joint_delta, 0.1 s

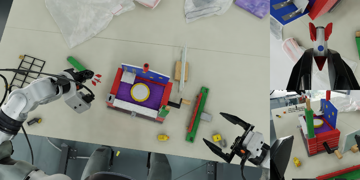R joints -57 -105 98 3 108 -47 77, 233 -220 193, 44 89 -13, 90 -44 -1, 82. L joints -57 85 -32 -10 8 -26 -57, 323 153 178, 54 -38 -75, -37 69 -62, 16. Camera 141 -16 837, 24 4 -97, 17 -98 0

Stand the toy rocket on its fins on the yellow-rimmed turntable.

R500500500500500500500501 L440439472475592481463484
